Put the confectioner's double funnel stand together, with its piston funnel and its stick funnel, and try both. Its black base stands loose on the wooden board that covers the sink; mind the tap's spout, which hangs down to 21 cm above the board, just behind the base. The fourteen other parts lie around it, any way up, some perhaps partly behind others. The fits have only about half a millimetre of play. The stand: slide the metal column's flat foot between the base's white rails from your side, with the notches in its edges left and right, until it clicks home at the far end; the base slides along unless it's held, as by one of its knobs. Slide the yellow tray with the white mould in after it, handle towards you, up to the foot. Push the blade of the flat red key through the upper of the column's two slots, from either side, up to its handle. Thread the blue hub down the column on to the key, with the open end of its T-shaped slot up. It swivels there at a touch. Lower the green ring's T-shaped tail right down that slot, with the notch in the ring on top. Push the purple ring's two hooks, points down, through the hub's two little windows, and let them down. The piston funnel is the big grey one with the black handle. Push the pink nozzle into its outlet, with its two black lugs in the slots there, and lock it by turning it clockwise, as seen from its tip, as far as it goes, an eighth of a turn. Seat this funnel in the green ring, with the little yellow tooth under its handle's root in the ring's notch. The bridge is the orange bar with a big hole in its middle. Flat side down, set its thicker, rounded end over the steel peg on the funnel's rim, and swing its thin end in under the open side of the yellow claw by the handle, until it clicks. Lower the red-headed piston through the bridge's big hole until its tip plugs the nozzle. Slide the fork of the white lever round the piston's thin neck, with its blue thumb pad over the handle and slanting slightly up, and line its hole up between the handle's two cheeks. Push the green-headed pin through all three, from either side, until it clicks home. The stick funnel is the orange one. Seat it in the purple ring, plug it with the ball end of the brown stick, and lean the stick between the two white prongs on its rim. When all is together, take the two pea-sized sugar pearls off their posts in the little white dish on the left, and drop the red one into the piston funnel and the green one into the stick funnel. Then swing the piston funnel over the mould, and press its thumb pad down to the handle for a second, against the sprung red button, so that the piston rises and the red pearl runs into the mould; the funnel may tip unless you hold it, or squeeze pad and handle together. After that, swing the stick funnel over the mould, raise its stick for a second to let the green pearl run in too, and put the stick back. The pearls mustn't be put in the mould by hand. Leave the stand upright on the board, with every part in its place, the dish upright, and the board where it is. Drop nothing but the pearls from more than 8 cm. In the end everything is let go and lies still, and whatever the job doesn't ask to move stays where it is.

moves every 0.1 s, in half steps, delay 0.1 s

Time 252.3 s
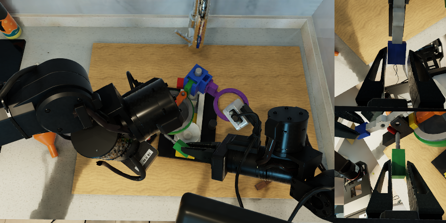C569 R509629279411538525545569557015 L485624278510598516580502439021

L505506509507498496490
L505506511507500496490
L505504511505500496490
L505504511505500496490
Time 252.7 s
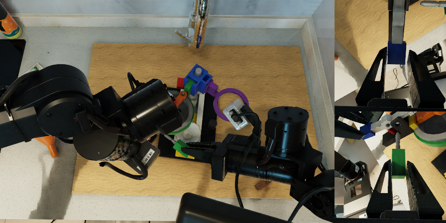C569 R509629279411538525545569557015 L486625280513597519580501440021

L505504511507500496490
L505504509507498496490
L502504508505498496490
L503506510505500496490
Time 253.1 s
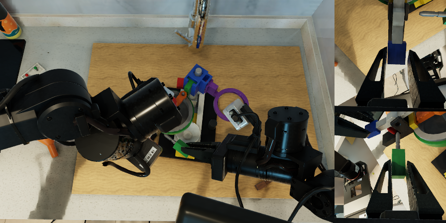C569 R509629279411538525545569557015 L488626282516596523580501440021

L503506510507500496490
L502502506
hold
hold
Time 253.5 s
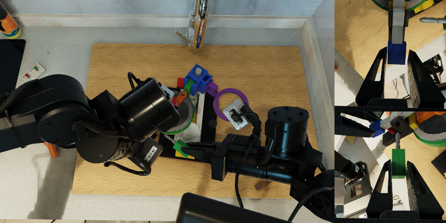C569 R509629279411538525545569557015 L488627282517595526580501440021

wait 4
R497496505502500501490
R494492508504500505490
R492488508506498507490
R495500504502500501490
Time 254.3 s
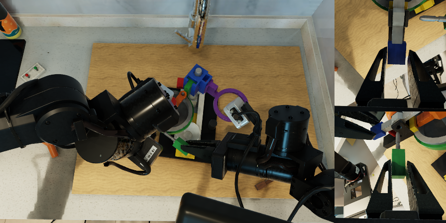C569 R509628280410535525543569558015 L488627283517595526580502440021

R499510502498500499490
R498510501
R495508504
R491502506
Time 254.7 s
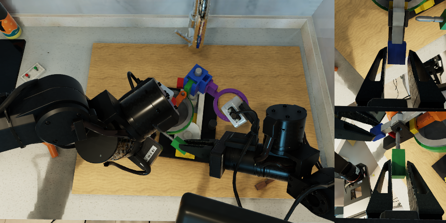C569 R508629281410536525544569557015 L488627283517595526580502440021

R491502506
R491500505
R493502504
R491502506
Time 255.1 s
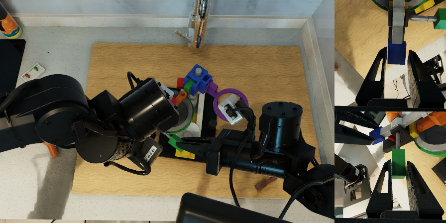C569 R506629282410536525543569558015 L488627283517595526580502440021

R488502508
R489500507
R491498506
R490498509
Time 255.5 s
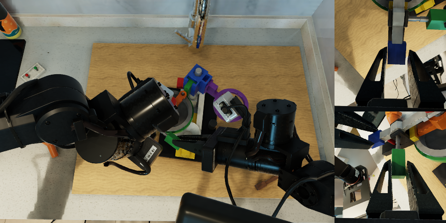C569 R505629283410536525544569557015 L488627283517595526580502440021

R489500507
R489500507
R488500508
R489500507
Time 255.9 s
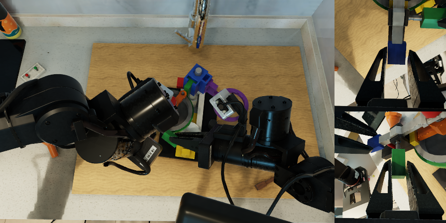C569 R503629285410536525544569557015 L488627283517595526580502440021

R488500508
R488498508
R489500505
R488500508
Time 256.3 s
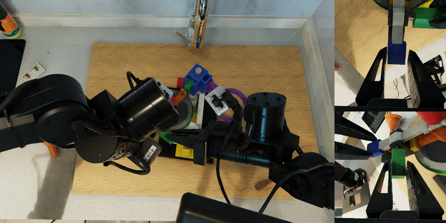C569 R501629286410536525544569557015 L488627283517595526580502440021

R488500508
R489500507
R493500504
R494500502
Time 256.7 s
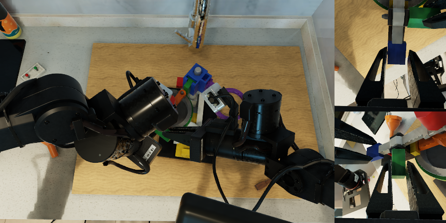C569 R500629287410536525544570557015 L487627283516595527580503441021

R496500501
R496500501
R496500501
R496500501
R496500501
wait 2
R496500501502500499518
R496500501502500499518
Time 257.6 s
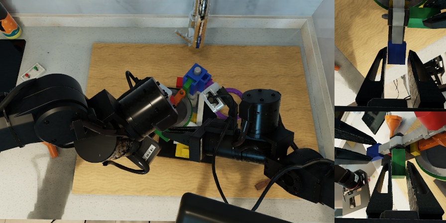C569 R499629287410536525544569557019 L488627283517595526580502441021

R498500501500500500513
R504502499 L493502504
R504500501 L493502504
L494502502
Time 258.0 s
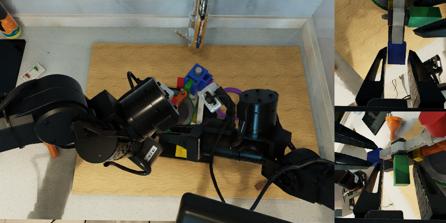C569 R499629287410536525543569558032 L488626282518595526580501440021

hold
hold
hold
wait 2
R515494496 L500500500500500500518
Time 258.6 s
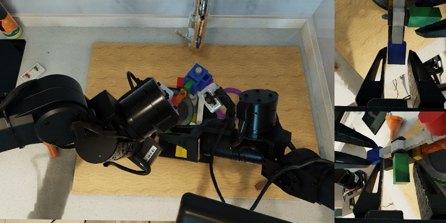C569 R499629287410536525544569557032 L488627282517595526580502440021

R527490493 L500500500500500500518
R529488494 L500500500500500500513
R519496493
R514500492
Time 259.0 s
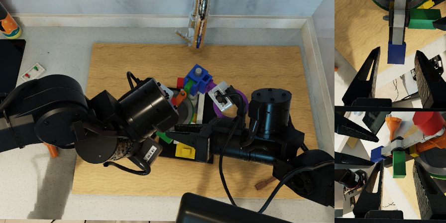C569 R503626287410536526544569558032 L488627283517595526580502440038

R514500492
R515498494
R515496494
R514498492
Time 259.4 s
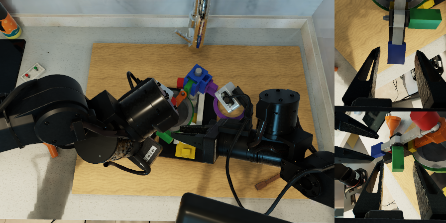C569 R506626286410536526544569557032 L488627283517595526580502440038

R514498492
R509500494
R503502497
R499502496
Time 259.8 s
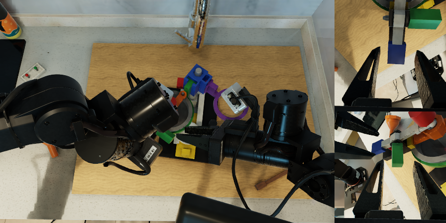C569 R508625285410536526544569557032 L488627283517595526580502440038

R499502496
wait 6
R532496510513506494505 L498484494
R563490518524512489505 L497468488
R599482527533520485509 L488448487498498499500
R616480529539522483507 L480436487498496499500
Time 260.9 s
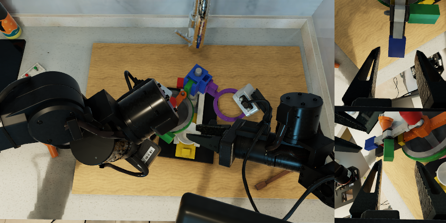C569 R518624288414537536551557564039 L486622281516595525581502441038

R621482527539522483510 L441468506496478499513
R621484525538522481507 L410504520491462498513
R619484526538522481509 L386532529490454501516
R621484527539522483507 L385538534492452500510
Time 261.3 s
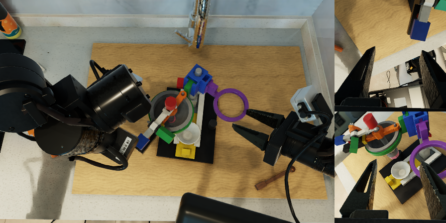C569 R541620293426534558567530568051 L472621283512597522591498459054

R613486525537520484509 L389546532492454500514
R606488523533520483506 L391550534492454502509
R579492518525514487500 L393556533490452503513
R560494515518512491500 L397562532490454503509
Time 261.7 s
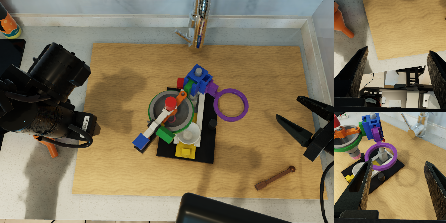C569 R562617298437525574577505564060 L450632291505598517600496492072

R531500508509506495500 L399568532491456505513
R513502503 L401570531489456505509
L405576530486456504513
L407582530486458502510
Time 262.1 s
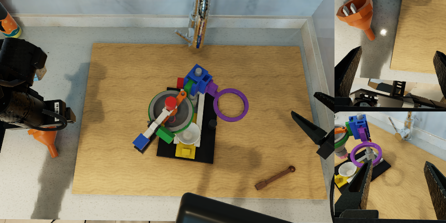C569 R565617299439524575578503563060 L434643297500599513598497518086

L418582526488464501506
L429580521490468501500
L454568513492480500500
L471558506492488502500
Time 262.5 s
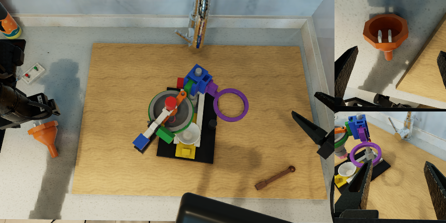C569 R565617299439524575578503563060 L420658302497600507592500538092

L488534501496494499500
L496514499
L498504501
hold
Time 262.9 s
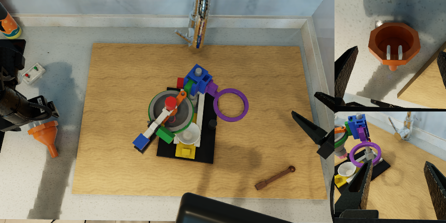C569 R565617299439524575578503563060 L419661302498600506592500540092

hold
L498514501
L496526501502496501500
L497528497
L498524494
L499520498
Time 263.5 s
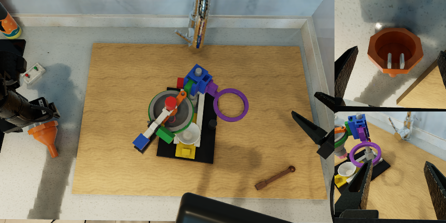C569 R565617299439524575578503563060 L418666302497600508591499542092

L499520498
L501516498
L501516498
L500516500
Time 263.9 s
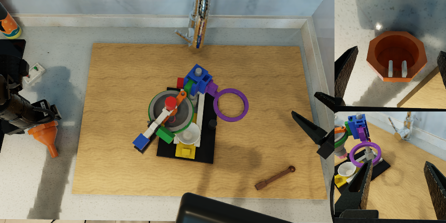C569 R565617299439524575578503563060 L418668302497600508591500542092

L500516500
L501512498498500501464
L501506498498500501464
L501502498500500500477
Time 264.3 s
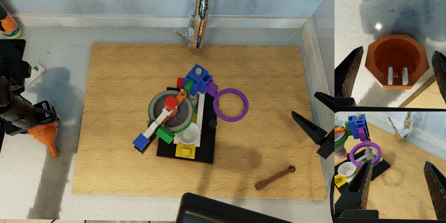C569 R565617299439524575578503563060 L418670302497600507591500542070

L502502499500500500486
L502502499500500500486
L500502500498500501486
hold
hold
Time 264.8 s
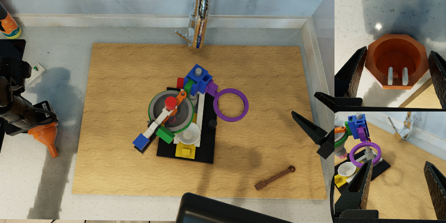C569 R565617299439524575578503563060 L418670302497600507591500542070

hold
hold
L500480500
L500458500502500499490
L511424509509508502490
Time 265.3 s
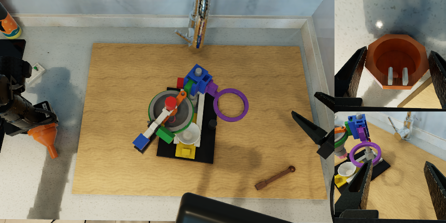C569 R565617299439524575578503563060 L418667301497600505591501541070

L526396518514514505490
L547384529522524511490
L567386532528532511490
L583392531532536510490
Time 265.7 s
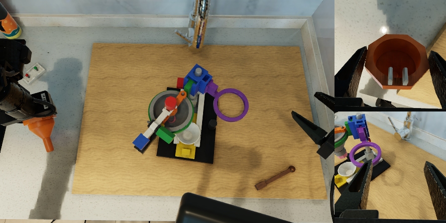C569 R565617299439524575578503563060 L426651305492599514596504529070

L586396528534538511490
L594400526536538511490
L596404526538538508490
L601408522539538506490
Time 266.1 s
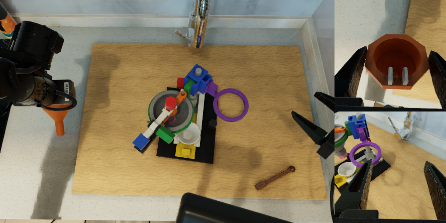C569 R565617299439524575578503563060 L443634310489592537599510505070

L603414520541536505490
L608420516541532505490
L609426514540530504490
L612434509539528500490
